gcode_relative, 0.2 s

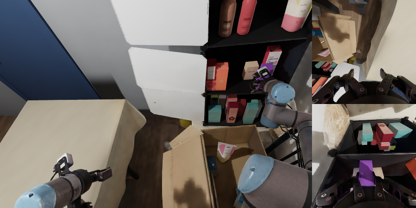R 859 -477 395, 77 -16 -62, 20 98 0, 44. L 377 316 590, 51 1 -86, -3 100 -1, 88. Camera 160 -42 1254, 59 15 -79, -1 -98 -20

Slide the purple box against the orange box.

T1 G91 G1 X-2.0 Y37.3 Z-0.6 A0.0 B0.0 C0.0 S32.2
